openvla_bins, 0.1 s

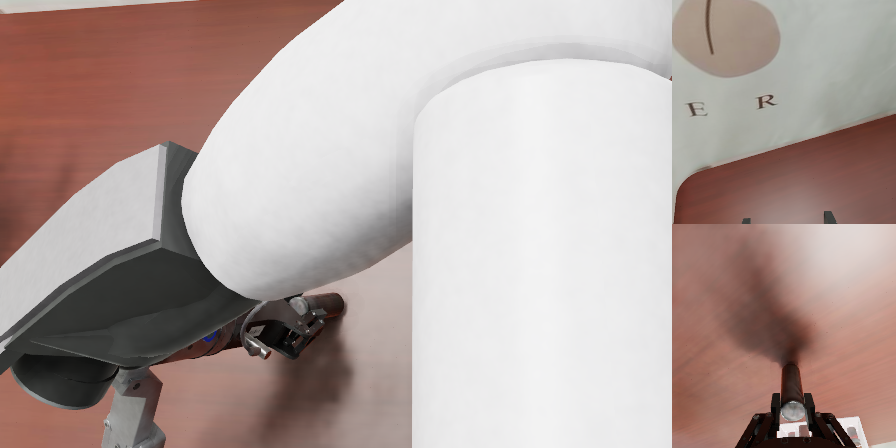R -30 74 683, 48 3 88, -69 -60 39, 22. L -369 -123 725, 38 -56 74, 92 27 -28, 70. Camera 707, -22 -34 -92

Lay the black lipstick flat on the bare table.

125 133 131 123 122 131 60 128 128 128 128 128 128 255
